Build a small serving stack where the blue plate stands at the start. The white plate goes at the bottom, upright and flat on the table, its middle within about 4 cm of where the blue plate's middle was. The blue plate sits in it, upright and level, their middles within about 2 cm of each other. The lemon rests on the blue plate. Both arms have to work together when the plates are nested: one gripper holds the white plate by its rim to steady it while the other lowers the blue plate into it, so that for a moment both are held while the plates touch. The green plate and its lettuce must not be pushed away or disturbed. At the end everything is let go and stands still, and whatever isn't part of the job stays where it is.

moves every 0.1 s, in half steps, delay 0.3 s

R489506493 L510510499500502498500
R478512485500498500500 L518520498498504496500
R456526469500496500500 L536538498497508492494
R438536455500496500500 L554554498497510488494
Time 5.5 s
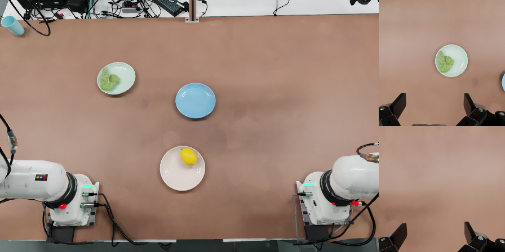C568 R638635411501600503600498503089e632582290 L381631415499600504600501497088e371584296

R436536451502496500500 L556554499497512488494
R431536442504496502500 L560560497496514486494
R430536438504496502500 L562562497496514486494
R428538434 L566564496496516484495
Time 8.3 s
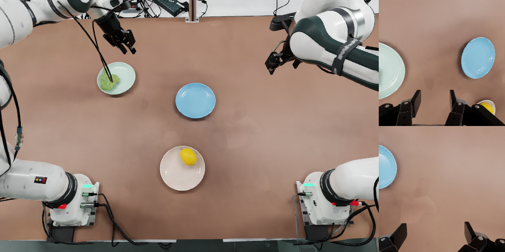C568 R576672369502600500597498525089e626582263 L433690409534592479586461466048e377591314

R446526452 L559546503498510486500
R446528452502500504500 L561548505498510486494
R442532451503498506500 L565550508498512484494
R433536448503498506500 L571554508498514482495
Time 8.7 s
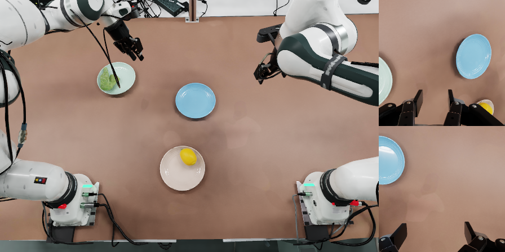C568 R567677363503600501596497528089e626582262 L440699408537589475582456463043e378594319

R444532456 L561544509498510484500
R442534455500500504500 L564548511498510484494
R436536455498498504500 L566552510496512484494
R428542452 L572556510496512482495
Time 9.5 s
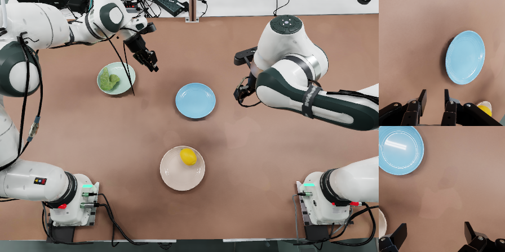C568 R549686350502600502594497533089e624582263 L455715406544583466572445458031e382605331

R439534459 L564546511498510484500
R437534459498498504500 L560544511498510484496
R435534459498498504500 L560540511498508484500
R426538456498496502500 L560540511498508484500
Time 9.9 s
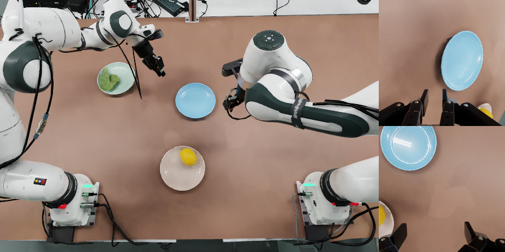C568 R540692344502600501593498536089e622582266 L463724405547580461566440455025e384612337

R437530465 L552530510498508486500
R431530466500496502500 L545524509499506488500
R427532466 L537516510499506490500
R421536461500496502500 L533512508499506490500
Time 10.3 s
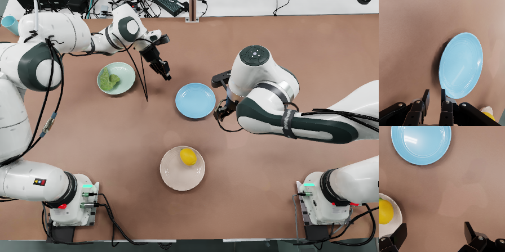C568 R532698337501600501592499538089e619582270 L469731405549577458561436454021e386619342

R432530468 L529506505499504492500
R429530466498496500500 L523500503499504492500
R426532467498496500500 L518496502499504494500
R417536462498496502500 L514492502501502494500
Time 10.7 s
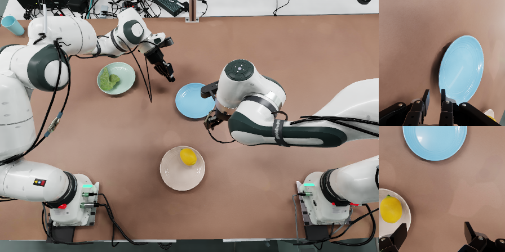C568 R523703330501600501591499541089e616583276 L473734405550575457559434453021e387623344

R427530466 L512490503501502494500
R427534462498496502500 L512492503
R425534463 L512492503
R418536457498496502500 L510492501
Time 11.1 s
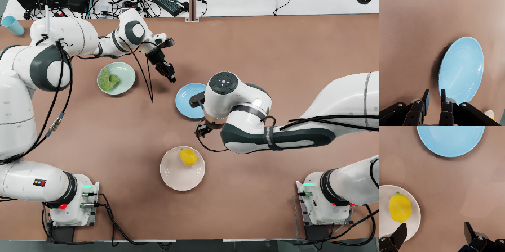C568 R514708325501600501590499543089e612584285 L473735405550575456558434453021e388624345

R427530462 L508496501
R432530468498496502500 L504498500
R439526477
R443524481
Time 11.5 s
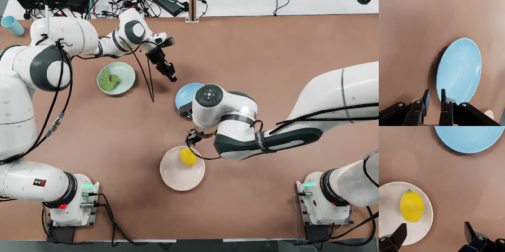C568 R505713318501600500589499546089e607587294 L474734406551574457557433452021e388624345

R450520484500500502500
R456516487
R465512492
R469510496502500500500
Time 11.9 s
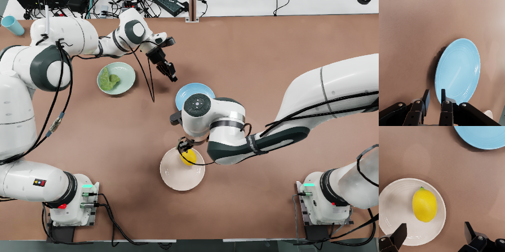C568 R499717314501600499588500548089e602591300 L475734406552574456556432452021e388624345

R471508497
R473508497
R475508497
R475508497
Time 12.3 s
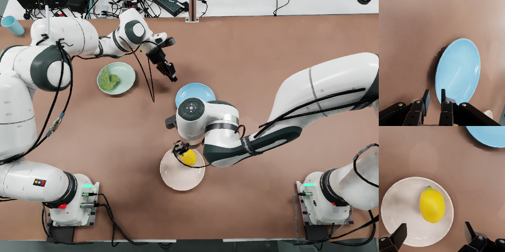C568 R495718312500600499587501549089e599593302 L475734406552574456556432452021e388624345

R480504498
R486502502
R491500505
R493500507
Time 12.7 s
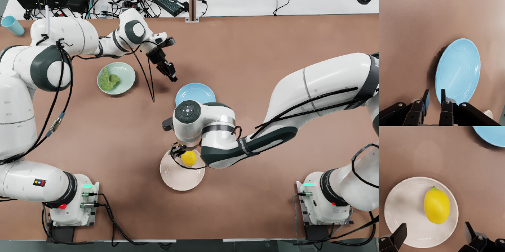C568 R493720311500600498587501549089e597594303 L475734406552574456556432452021e388624345

R493498507
R493498507
R495498505
R496500502
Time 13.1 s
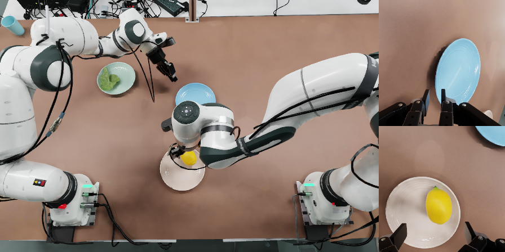C568 R492720311500600499587501549089e597595304 L475734406552574456556432452021e388624345

hold
hold
hold
hold
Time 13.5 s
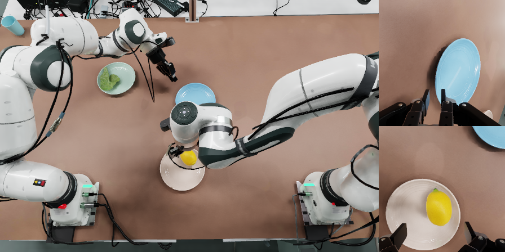C568 R491720311500600500588500548089e596595304 L475734406552574456556432452021e388624345

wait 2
R500510500500494500500 L503508496
R502522500500490500500 L509516493
R504550498500482500500 L518532486
R503574496498476502500 L526544479
R501588494496478502500 L530548480
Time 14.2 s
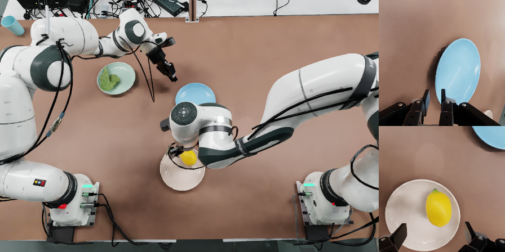C568 R492720311501600500587499549089e595596304 L475734405552574456556432452021e388625345

R501588494496482502500 L530546482
R503568494496488502500 L523534487
R501554494497492504500 L517526490
R500540496498494504500 L513520492
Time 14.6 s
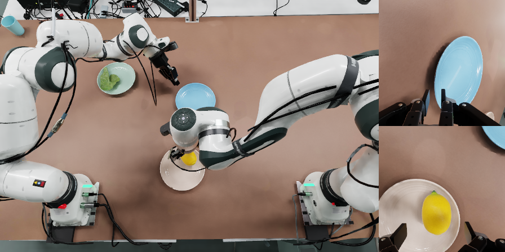C568 R492731312502600501583498555089e592600308 L478740402551573455556432453021e390627346

R498532498500494504500 L513518494
R498526496 L511518493
R497522494 L511516493
R495514495 L509514495
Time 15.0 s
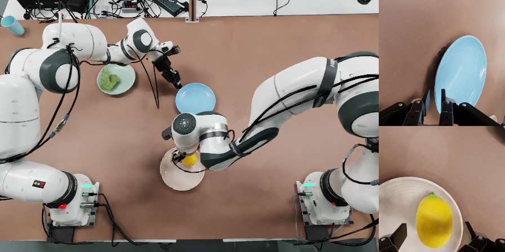C568 R493740312502600500582498558089e588604311 L480743400551573455556432453021e391629346

R496514497 L509514493
R494514499 L511514493
R494516499 L513516492
R494518497 L513516490
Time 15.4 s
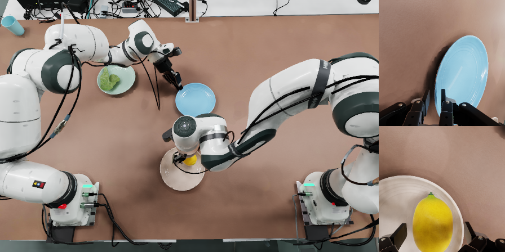C568 R493743311502600500581498559089e587605311 L481744400551573455556432453021e392630346

R493514495 L511514493
R491508495 L507510495
R492502497 L506506497
R492498497 L504504498
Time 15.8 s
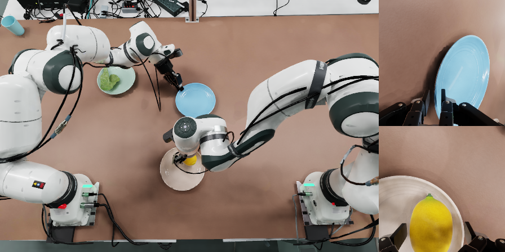C568 R493745311502600501581498559089e586606312 L483746399551573455556432453021e393630346

R494498499 L504504498
R494498497 L503502496
R496498498 L502500496
L500496496
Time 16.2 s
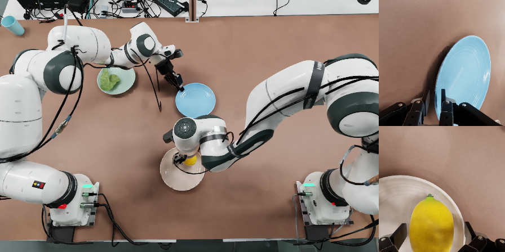C568 R493746311502600500581498559089e586607312 L483747399551574456556432452021e393630346

L496494498
R504500498 L496494500
R504502498 L494494501
R504502498 L496494498
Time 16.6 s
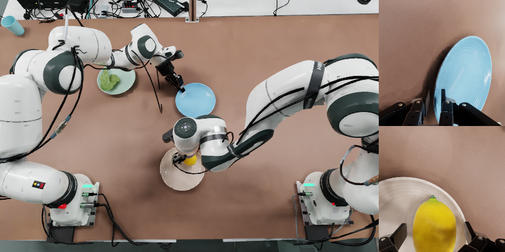C568 R492745311501600500581499559089e586607312 L484748398552574456556432452021e393630346

R506502497 L498496498
R506500499 L500496496
R504500500 L500498498
hold
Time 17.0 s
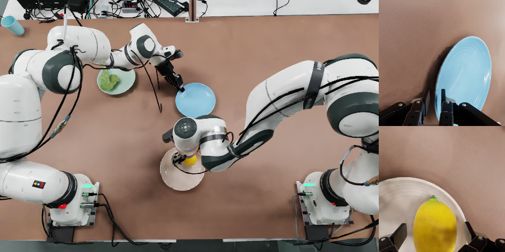C568 R492745311500600500581499559089e585607312 L483747399552574457556432452021e392630346

hold
hold
hold
R502498500500500500460 L500502500498500500478
